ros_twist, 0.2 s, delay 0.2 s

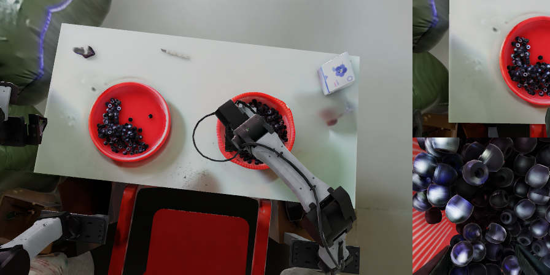R 311 -97 75, 7 -1 -100, 6 -100 1, 51. L 267 438 307, 47 2 -88, 3 -100 -1, 98. Camera 143 -10 1060, 17 2 -98, 11 -99 0

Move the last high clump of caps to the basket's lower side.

right_twist: {linear: {x: -0.001, y: -0.002, z: -0.001}, angular: {x: 0.00, y: 0.00, z: 0.00}}
right_gripper: {position: 0.046}
left_twist: {linear: {x: 0.000, y: 0.000, z: 0.000}, angular: {x: 0.00, y: 0.00, z: 0.00}}
left_gripper: {position: 0.098}
